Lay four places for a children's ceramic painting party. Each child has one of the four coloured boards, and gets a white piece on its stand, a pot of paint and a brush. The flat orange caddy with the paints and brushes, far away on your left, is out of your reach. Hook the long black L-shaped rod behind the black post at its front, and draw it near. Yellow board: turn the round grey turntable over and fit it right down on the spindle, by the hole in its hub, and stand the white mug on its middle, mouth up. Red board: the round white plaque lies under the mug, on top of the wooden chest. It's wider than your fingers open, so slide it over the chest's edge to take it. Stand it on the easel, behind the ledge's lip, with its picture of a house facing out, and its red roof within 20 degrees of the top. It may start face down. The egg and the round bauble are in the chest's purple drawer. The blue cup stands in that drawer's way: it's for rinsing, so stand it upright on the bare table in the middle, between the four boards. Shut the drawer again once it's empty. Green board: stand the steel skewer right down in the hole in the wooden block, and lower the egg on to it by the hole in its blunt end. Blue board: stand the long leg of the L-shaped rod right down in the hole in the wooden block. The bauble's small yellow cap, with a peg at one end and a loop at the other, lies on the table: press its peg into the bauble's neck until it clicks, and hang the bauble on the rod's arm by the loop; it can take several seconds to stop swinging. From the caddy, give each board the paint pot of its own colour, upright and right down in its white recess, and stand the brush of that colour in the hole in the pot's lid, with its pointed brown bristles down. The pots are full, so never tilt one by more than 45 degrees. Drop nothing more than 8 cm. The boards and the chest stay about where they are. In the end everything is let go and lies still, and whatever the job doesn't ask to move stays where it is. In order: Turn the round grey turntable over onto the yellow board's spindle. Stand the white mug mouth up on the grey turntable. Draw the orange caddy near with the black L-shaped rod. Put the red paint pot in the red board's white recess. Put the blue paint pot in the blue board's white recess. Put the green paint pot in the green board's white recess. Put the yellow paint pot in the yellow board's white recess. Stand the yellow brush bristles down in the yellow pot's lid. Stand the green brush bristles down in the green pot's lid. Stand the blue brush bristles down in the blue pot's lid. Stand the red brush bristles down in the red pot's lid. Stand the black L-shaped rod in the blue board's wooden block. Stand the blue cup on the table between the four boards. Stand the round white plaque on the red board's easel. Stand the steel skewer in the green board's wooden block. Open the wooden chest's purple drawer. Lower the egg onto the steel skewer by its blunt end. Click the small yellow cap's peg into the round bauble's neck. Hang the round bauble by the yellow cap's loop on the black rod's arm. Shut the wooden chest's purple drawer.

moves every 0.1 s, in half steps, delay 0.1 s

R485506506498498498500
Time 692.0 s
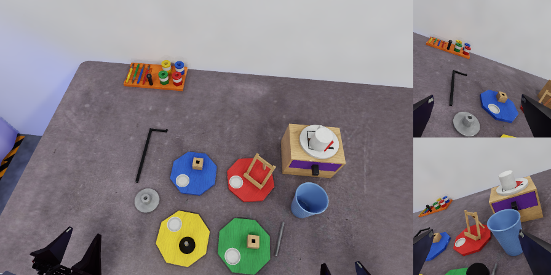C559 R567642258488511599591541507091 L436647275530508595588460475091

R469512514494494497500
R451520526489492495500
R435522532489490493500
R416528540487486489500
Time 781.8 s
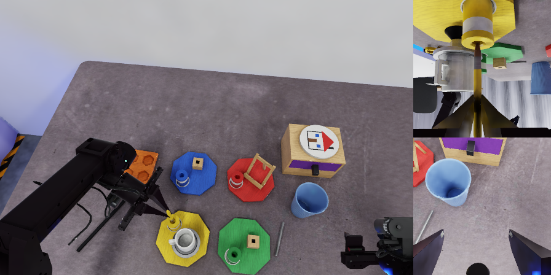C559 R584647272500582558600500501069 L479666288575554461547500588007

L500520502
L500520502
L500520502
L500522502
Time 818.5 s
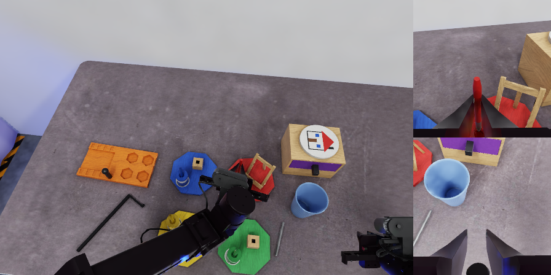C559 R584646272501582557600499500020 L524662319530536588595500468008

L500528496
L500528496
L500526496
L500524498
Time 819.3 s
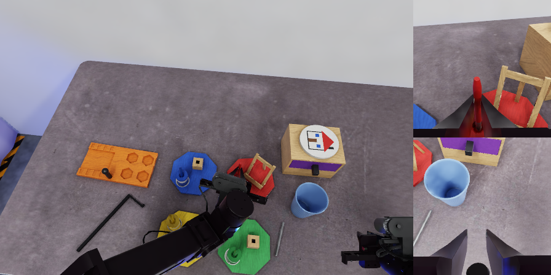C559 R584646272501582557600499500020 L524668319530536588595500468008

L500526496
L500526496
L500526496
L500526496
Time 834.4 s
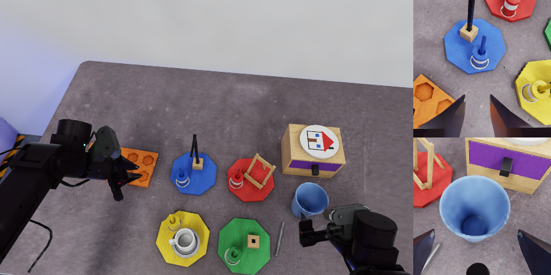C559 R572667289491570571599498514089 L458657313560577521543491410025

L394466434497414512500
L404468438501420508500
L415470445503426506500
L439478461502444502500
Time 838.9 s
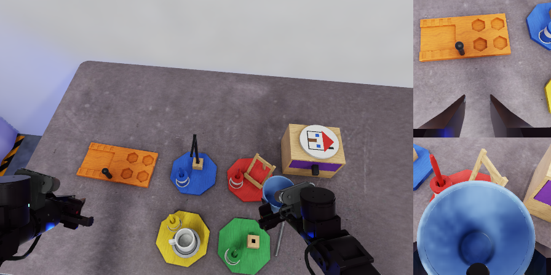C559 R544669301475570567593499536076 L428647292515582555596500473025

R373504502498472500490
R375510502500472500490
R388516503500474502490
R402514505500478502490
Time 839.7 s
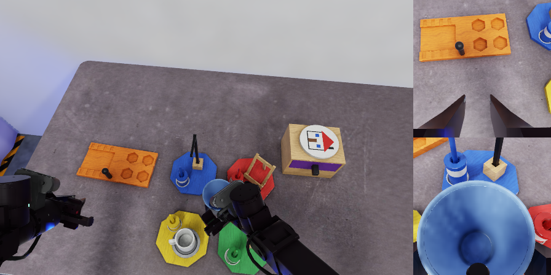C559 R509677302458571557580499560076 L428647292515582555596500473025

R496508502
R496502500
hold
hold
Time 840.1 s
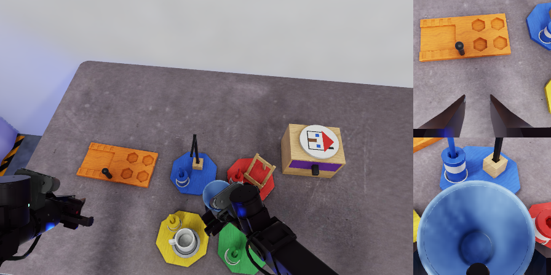C559 R509679303458570557580499560076 L428647292515582555596500473025

hold
R498502498500500502515
R498502500500500500515
R498500500500500500511
hold
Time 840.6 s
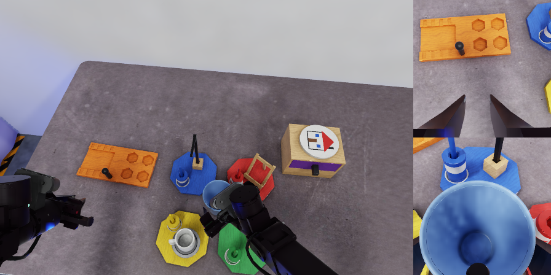C559 R509679303457570558580499560089 L428647292515582555596500473025

hold
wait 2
R511480487
R521460473
R530444462
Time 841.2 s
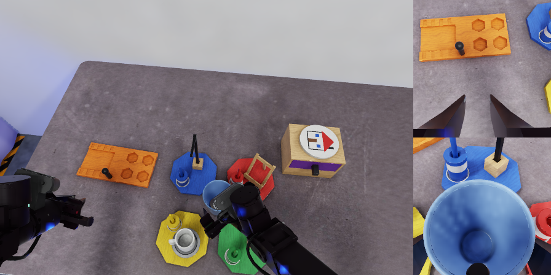C559 R510677301457570557580499560090 L428647292515582555596500473025

R535446458
R553454454496500498500
R567458450
R593464465494500501500
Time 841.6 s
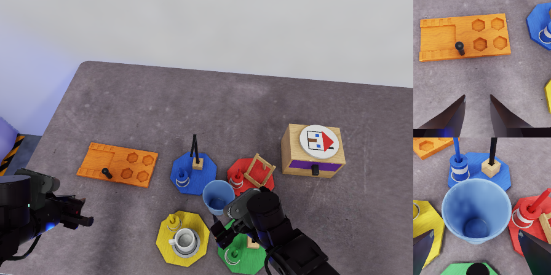C559 R517665293457569558580500560090 L428647292515582555596500473025

R613468481492498503500
R615474517492498503500
R606476546494496505500
R600476563497494506500
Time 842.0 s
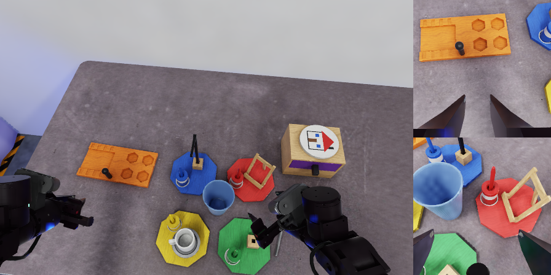C559 R539658294457571556582504558090 L428647292515582555596500473025

R600476563497494508500
R598476561499496510500
R598474561501498510500
R594480568503498512500
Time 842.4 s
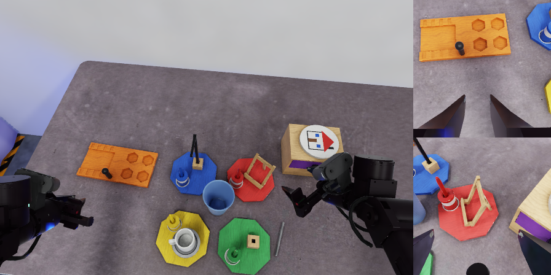C559 R557654307454569556582509557090 L428647292515582555596500473025

R593484574506498513500
R582498583508500513500
R571508593507500511500
R553522595505500509500
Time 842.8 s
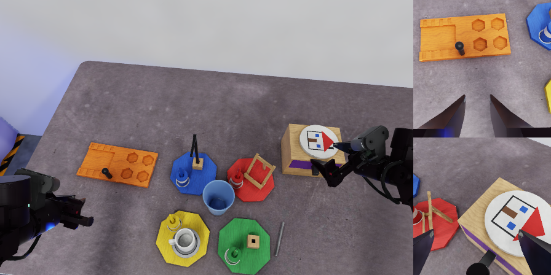C559 R579651326450563560582512556090 L428647292515582555596500473025

R543530592505500509500
R526528570503500508500
R515520547501500506500
R506508521
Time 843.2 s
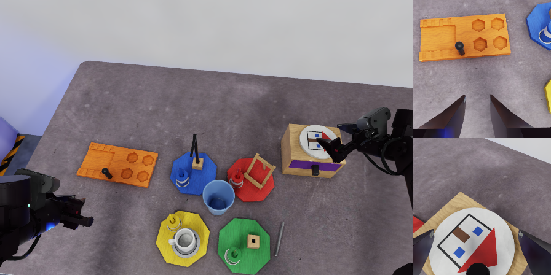C559 R587656342449559563582513556090 L428647292515582555596500473025

R501504506
R498504498
R500504498
R500504498
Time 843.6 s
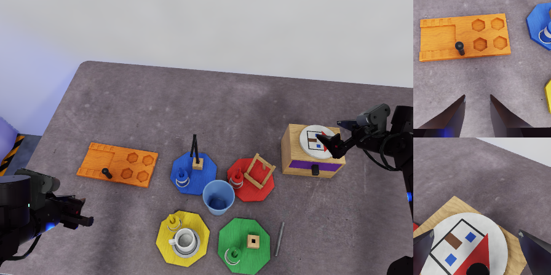C559 R587657344448558563582513555090 L428647292515582555596500473025

R500504498
R500504498
hold
hold
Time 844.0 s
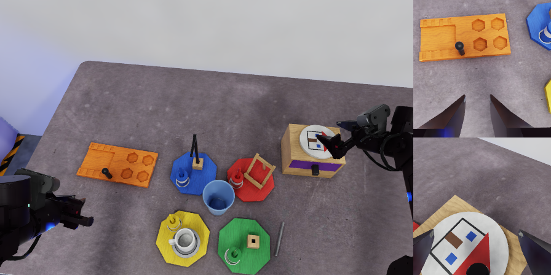C559 R587657344448558562582514556090 L428647292515582555596500473026

hold
R500522498
R502544498
R500540498
R498522500
R490506497
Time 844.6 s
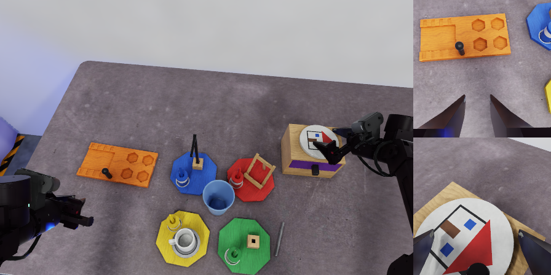C559 R587664343447559561582516555090 L428647292515582555596500473026

R483502490500500500500
R472502483
R465502478
R461502476
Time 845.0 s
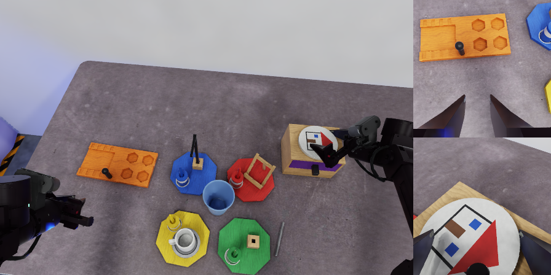C559 R585665342446557562581515556090 L428647292515582555596500473026

R461504476
R463504476
R463504474
R467502476
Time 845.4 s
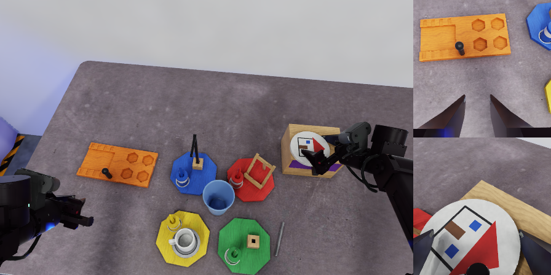C559 R577665337446557562581515557090 L428647292515582555596500473026

R469502479
R483502488
R493504495
hold
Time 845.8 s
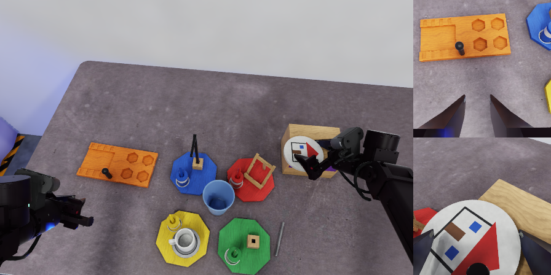C559 R572665333446557562581516557090 L428647292515582555596500473026

hold
hold
hold
hold
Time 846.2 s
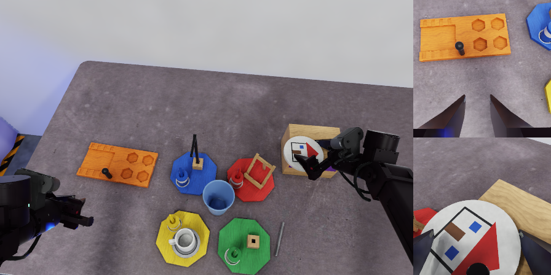C559 R572665333446557562581515557090 L428647292515582555596500473026

hold
hold
hold
R506476503
R515448506
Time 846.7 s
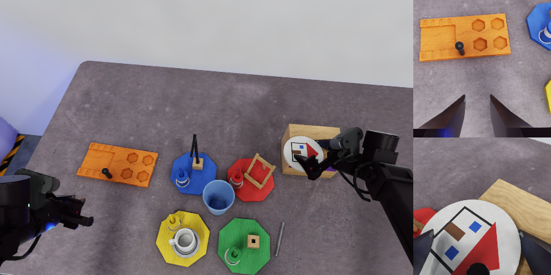C559 R572664333447558562581515556090 L428647292515582555596500473026

R515438490499514512500
R513448468499528526500
R510460443497544547500
R508462433499552559500
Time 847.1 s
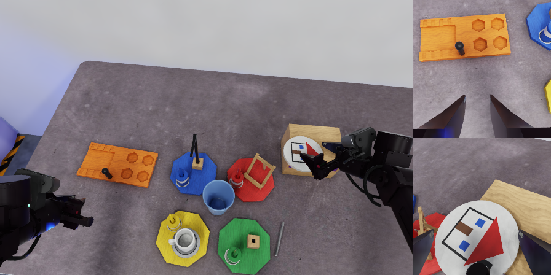C559 R574658327449556565586528543090 L428647292515582555596500473026

R505466437502552568460
R504468445504550572460
R506480463505544576460
R508488479505540580467
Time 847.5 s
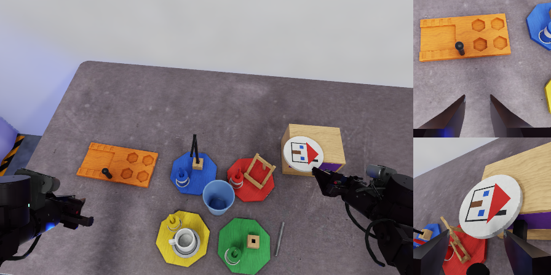C559 R575658313455540580575565511052 L428647292515582555596500473026

R510504497507532582479
R511510511510528583492
R510512517511520577500
R508508517514514571500
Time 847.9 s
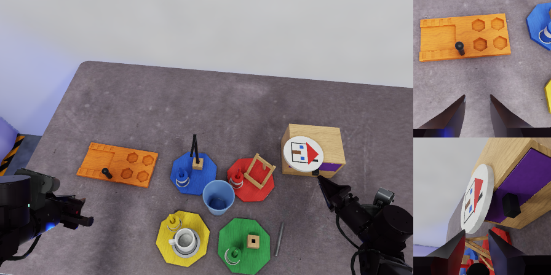C559 R576665311458519589532594495025 L428647292515582555596500473026

R508496513514508551500
R505488509512504535500
R503480506512502515500
R502482504511502505500
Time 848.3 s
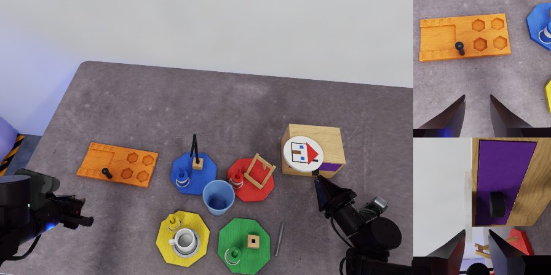C559 R576668313460504591500600496025 L428647292515582555596500473026

R500482502510500499500
R500486502508500497500
R500488502507500495500
R500488502507500495500
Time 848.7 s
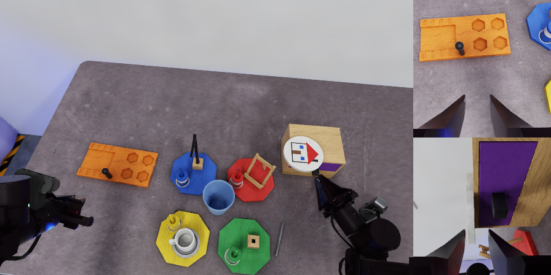C559 R577668313460502592498600497025 L428647292515582555596500473026

R500490502506500495500
R500494500
hold
hold
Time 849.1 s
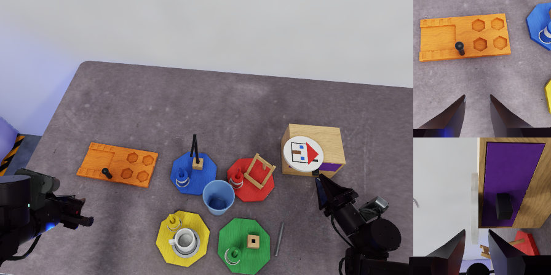C559 R577667313460501592499600499025 L428647292515582555596500473026

hold
hold
hold
hold
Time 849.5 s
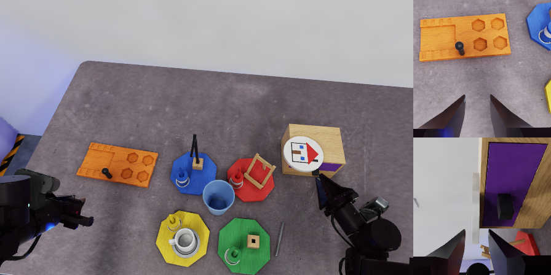C559 R577666313460500592500600500025 L428647292515582555596500473026

hold
R495500513
R491500527
R488502536
R488508534
R487508532
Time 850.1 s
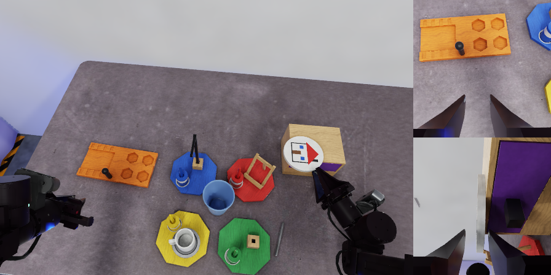C559 R575665317460499592500600501025 L428647292515582555596500473026

R489508529
R496510517
R501510506
R502508502498500500475
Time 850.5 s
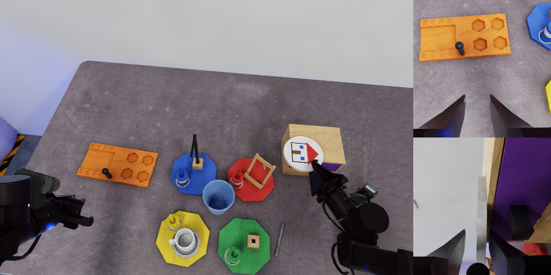C559 R573665322460499592500600501025 L428647292515582555596500473026

R502508502498500500475
R500506502498500500489
R500502502500500500492
R500500500500500500492
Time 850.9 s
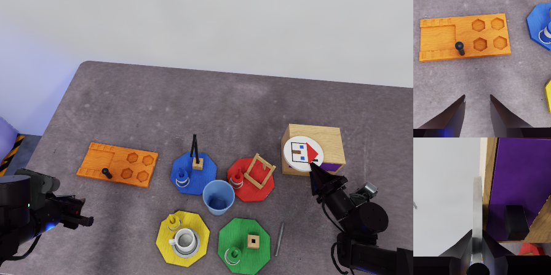C559 R573666322460500592500600500009 L428647292515582555596500473026

R500500500500500500492
R501482488500500498492
R501462478499500494492
R494446448501494478492
R485444425502490464492
R469458425504482443492
